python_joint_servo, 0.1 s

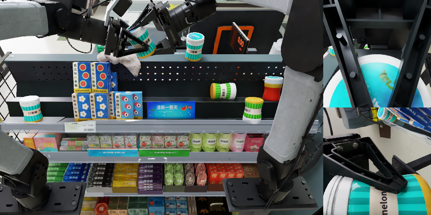R joints 27 100 91 -52 -61 41, 279 30 271, -20 89 -42, -6 -44 -90, 71. L joints -20 78 60 -20 57 23, 279 28 265, 12 -94 -33, -97 -18 15, 49. Camera -244 -3 551, 71 -3 -70, -3 -100 1
right.servo_j([0.476, 1.737, 1.588, -0.913, -1.072, 0.722])
right.gripper.move(0.071)
left.servo_j([-0.349, 1.361, 1.053, -0.343, 0.997, 0.404])
left.gripper.move(0.049)

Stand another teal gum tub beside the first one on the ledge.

right.servo_j([0.474, 1.740, 1.589, -0.922, -1.074, 0.720])
right.gripper.move(0.063)
left.servo_j([-0.351, 1.358, 1.051, -0.330, 0.999, 0.401])
left.gripper.move(0.041)
